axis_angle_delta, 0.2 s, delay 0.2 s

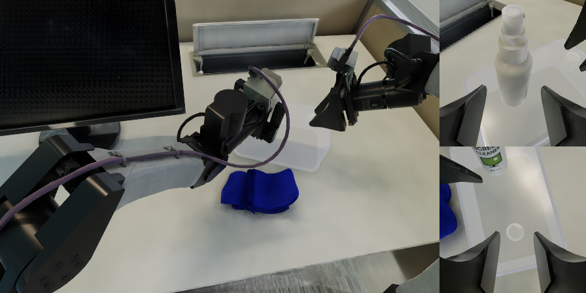R 427 -310 130, 43 69 -58, 83 -55 -3, 41. L 452 -193 133, 67 -73 -8, -74 -68 0, 68. Camera 58 -6 576, 55 -11 -83, -12 -99 6

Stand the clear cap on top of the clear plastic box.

right position: -1.5 -2.2 5.3; rotation: 0.00 -0.94 0.35 1.2; gripper: 4.2
left position: -2.9 3.2 5.2; rotation: -0.72 -0.69 0.00 2.9; gripper: 6.8
